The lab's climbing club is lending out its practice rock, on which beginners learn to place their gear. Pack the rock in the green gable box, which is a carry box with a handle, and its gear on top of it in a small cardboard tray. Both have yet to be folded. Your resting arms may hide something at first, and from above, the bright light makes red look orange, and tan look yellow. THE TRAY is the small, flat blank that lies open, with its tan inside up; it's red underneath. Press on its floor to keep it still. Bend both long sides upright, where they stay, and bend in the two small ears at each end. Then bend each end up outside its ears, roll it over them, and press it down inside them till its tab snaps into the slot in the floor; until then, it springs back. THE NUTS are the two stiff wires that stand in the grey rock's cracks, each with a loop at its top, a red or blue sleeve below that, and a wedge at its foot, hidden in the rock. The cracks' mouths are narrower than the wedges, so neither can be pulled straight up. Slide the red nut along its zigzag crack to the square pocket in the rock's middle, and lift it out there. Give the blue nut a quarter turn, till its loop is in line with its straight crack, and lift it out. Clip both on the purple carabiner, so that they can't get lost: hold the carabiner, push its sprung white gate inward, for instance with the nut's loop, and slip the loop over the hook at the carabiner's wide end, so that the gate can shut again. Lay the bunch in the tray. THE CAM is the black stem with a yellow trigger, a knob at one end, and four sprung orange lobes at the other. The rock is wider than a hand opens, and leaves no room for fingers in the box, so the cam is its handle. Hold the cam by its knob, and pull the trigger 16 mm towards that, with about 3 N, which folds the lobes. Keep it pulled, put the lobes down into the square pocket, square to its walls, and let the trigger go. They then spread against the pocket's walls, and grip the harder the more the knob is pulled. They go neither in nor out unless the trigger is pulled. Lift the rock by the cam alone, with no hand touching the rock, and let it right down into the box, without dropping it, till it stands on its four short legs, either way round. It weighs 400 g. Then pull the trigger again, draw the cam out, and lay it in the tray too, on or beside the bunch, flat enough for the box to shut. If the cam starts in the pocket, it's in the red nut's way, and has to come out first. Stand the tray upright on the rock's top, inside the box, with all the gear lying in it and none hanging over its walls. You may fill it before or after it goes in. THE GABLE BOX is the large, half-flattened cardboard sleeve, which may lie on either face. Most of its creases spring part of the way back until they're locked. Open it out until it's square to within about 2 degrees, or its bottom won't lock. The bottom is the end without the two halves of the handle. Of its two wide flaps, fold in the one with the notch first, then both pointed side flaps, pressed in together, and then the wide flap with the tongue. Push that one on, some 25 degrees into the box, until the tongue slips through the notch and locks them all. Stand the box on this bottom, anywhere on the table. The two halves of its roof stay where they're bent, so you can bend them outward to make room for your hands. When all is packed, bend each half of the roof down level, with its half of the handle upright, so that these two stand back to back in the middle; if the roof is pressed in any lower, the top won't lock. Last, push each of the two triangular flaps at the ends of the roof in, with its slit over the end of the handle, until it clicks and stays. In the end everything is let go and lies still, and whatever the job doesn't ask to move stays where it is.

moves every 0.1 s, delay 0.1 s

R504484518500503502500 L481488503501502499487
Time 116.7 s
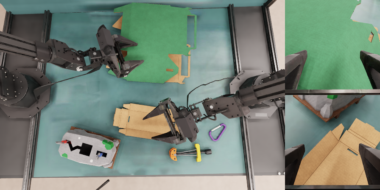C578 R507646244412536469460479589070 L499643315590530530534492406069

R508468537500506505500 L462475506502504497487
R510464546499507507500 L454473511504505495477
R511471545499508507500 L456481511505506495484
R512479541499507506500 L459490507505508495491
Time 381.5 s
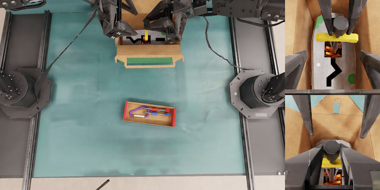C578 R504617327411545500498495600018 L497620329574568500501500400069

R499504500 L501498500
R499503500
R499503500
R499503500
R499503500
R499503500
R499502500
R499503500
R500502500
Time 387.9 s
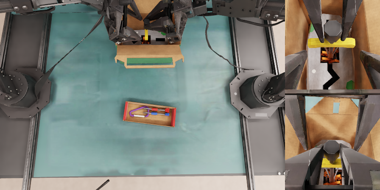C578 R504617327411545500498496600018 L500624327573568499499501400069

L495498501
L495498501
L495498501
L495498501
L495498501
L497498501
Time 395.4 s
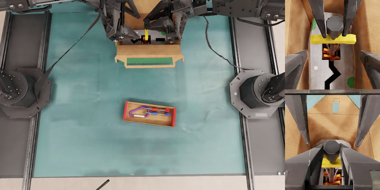C578 R504617327411545500498496600018 L499623328574568500499501400069

L508508499
L509510499
L510511498499501501500
L511510498
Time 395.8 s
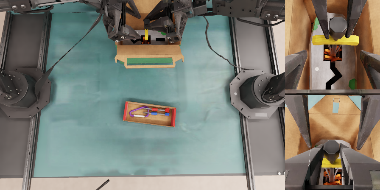C578 R504617327411545500498496600018 L500624329574568500500500400069

L512508498
L512507498
L512508498
L510506498
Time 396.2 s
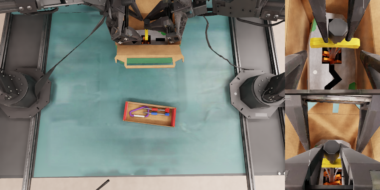C578 R504617327411545500498496600018 L502627329573568500500499400069

L508504498
L507502499
L508504500
L510506499
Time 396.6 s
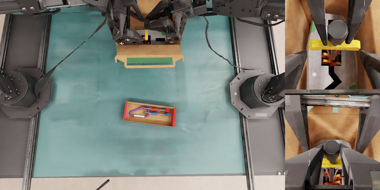C578 R504617327411545500498496600018 L503627328573568500500499400069

L510506499
L509508499
L500500500500500500500
L500500500
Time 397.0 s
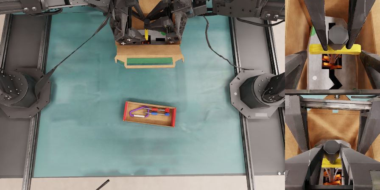C578 R504617327411545500498496600018 L504627329574568500500500400069

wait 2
L494496500
L489491500
L486489500
L486488500501501500500
L491493499
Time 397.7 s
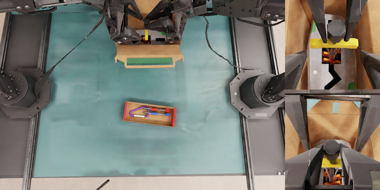C578 R504617327411545500498496600018 L500625328574568499499500400069

L496498499
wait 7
L503503499
L506505499
L507506498
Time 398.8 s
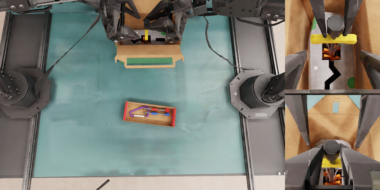C578 R504617327411545500498496600018 L499623328574568500499500400069

L507506498
L508507497
L510508498
L511508499
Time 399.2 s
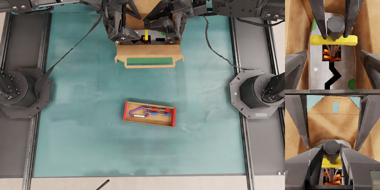C578 R504617327411545500498496600018 L500625328574568500500501400069

L511507499
L509504499
L507502499
L506501499
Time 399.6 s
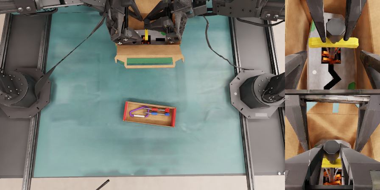C578 R504617327411545500498496600018 L501626328573568500500500400069

L506501499
L506501499
L506501499
L505501499
L505501499
L506501499
L506501499
L505501499
L505502499
L505502499
L505501499
L505502499
L505501499
L505502499
L505502499
L505502499
L505502499
L505502499
L505502499
L505501499
L505501499
L505501499
L508504499
L510506499
L509505499
L508504499
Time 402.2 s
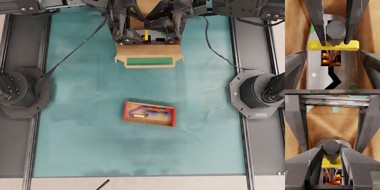C578 R504617327411545500498496600018 L503627328573568500499500400069

L508506499
L508506499
L507509499
L500500500500500500500
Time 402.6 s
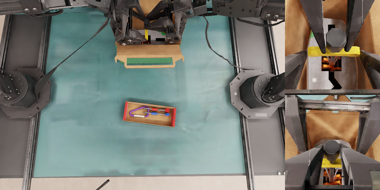C578 R504617327411545500498496600018 L505627328574567500500501400069

L500500500
hold
hold
hold
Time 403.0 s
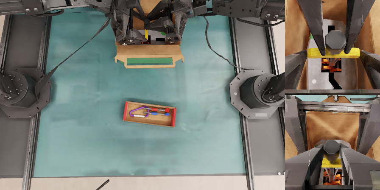C578 R504617327411545500498496600018 L505627328574567500499501400069

L500500500500500503500
L500500500500500507500
L500500500500500509500
L502500499501501510500
L502501500501501506500
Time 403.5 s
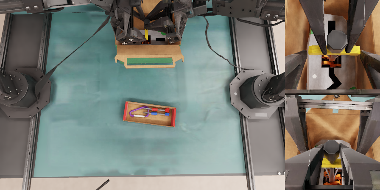C578 R504617327411545500498496600018 L504627328569573500500500400069

L503501500501501503500
L503501500
L503501500
L503501500
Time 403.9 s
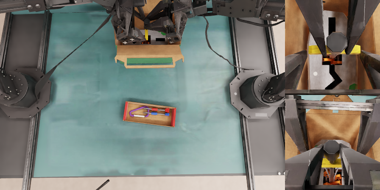C578 R504617327411545500498496600018 L504627328565576501500501400069

L503500499
L503501499
L503501499
L503501499
L503501499
L503501500
L503501499
L503501499
L503501499
L503501499
L503501500
L503501500
L503500500
L502500500
L502500500
L502500499
L502500499
L502500500
L502500500
L502500499
L504502499
L506504499
L507506499
L507506499
L508506499
